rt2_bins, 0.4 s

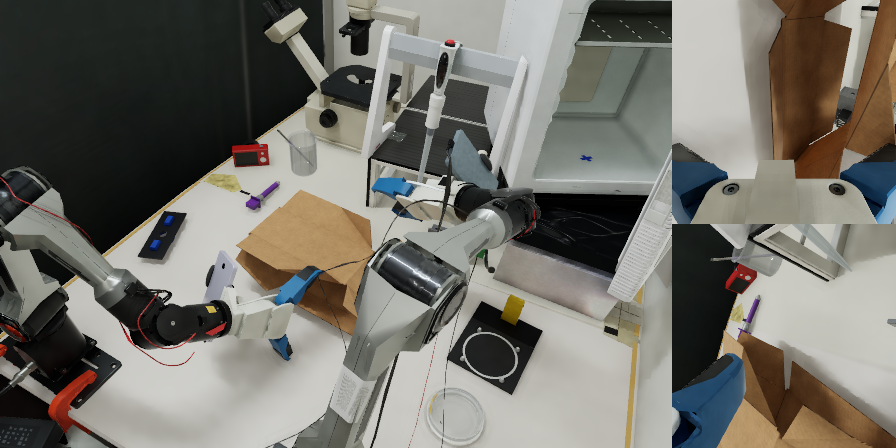R 479 -148 194, 39 80 -45, 28 -57 -77, 50. L 262 -90 52, 78 -28 -56, 57 -5 82, 27. Camera -208 -416 820, 63 35 -69, 48 -88 -1

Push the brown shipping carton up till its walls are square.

0 128 128 128 128 128 128 167 141 124 119 128 129 128 209
